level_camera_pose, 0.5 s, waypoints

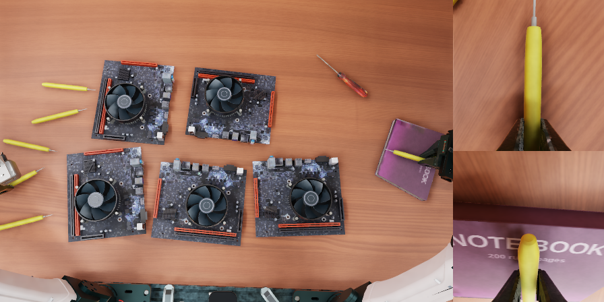R 456 826 161, -33 94 11, -30 0 -95, 10. L -490 842 102, 29 94 16, 49 -1 -87, 10. Camera 863, 1 98 21, 100 -1 0
R614707290467594511470500405010 L378711275529594516549499413010

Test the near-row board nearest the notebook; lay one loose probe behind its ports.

R608692290476593527489526404000 L390699274529594517553499415000
